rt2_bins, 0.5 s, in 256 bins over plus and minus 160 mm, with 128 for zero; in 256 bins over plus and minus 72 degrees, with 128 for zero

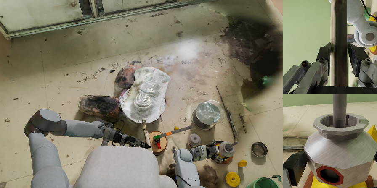R 344 -552 100, 24 -94 -23, -97 -25 1, 90. L 286 -79 280, -27 -96 0, 0 0 -100, 26. Camera -7 -37 1476, 45 1 -89, 5 -100 2

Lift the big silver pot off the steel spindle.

0 128 129 190 128 128 128 131 128 128 128 128 128 128 255
